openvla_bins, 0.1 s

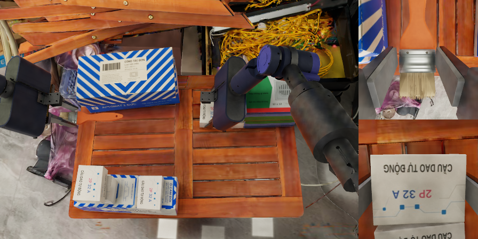R 84 -23 928, -27 29 92, 8 -94 32, 78. L -265 -9 837, 52 31 80, 2 93 -37, 36. Camera 884, -7 -37 -93

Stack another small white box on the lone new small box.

128 127 128 129 128 128 106 128 128 128 128 128 128 0
